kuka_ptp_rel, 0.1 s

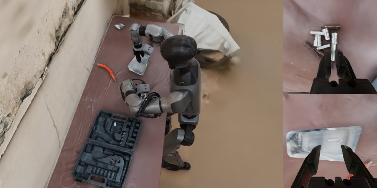R joints -91 -59 86 58 -79 -88 -5, 252 -287 76, -18 4 -98, 22 98 0, 45. L joints -85 23 -91 23 -7 -11 -70, 209 -24 14, -33 -13 -93, -36 93 0, 9. Camera 73 674 1119, 10 -55 -83, -98 -19 1

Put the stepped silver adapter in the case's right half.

R: GRIP(44.6)
L: PTP_REL {A1 -1.38, A2 1.13, A3 0.93, A4 -1.51, A5 -0.94, A6 0.61, A7 -1.40}
L: GRIP(0.0)
